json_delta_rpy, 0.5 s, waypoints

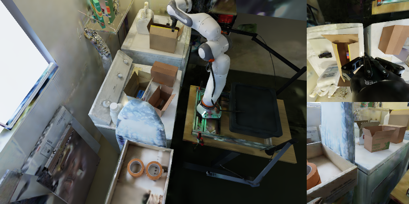R 417 -449 355, 5 -4 -100, 10 99 -3, 0. Camera 277 834 1257, 13 -50 -85, -97 -24 -1

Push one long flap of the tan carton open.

{"arm": {"position": {"x": 18.5, "y": -94.3, "z": 4.8}, "rotation": {"roll": -1.2, "pitch": 0.3, "yaw": 1.7}}}
